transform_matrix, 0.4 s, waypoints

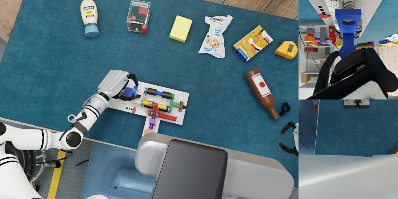R 335 -420 191, 4 57 -82, 100 -6 1, 29, tips -31 80 135, -35 123 134, -30 80 72, -46 83 67, -64 89 60. L 410 102 116, -3 -86 -51, 100 -5 2, 39, tips 35 73 136, 39 128 134, 32 81 71, 49 85 65, 65 90 57. Camera 194 1 1125, 19 4 -98, 20 -98 0
right matrix: 0.045 0.998 0.042 0.335 0.816 -0.061 0.575 -0.420 0.576 0.008 -0.817 0.191; gripper: 0.029; thumb: -0.031 0.080 0.135; index: -0.035 0.123 0.134; middle: -0.030 0.080 0.072; ring: -0.046 0.083 0.067; little: -0.064 0.089 0.060
left matrix: 0.042 0.999 -0.033 0.410 0.505 -0.049 -0.862 0.102 -0.862 0.020 -0.506 0.116; gripper: 0.039; thumb: 0.035 0.073 0.136; index: 0.039 0.128 0.134; middle: 0.032 0.081 0.071; ring: 0.049 0.085 0.065; little: 0.065 0.090 0.057

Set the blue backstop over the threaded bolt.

right matrix: 0.046 0.998 0.042 0.335 0.816 -0.061 0.575 -0.421 0.576 0.008 -0.817 0.191; gripper: 0.030; index: -0.035 0.122 0.134
left matrix: 0.043 0.999 -0.032 0.411 0.506 -0.050 -0.861 0.102 -0.862 0.021 -0.507 0.106; gripper: 0.000
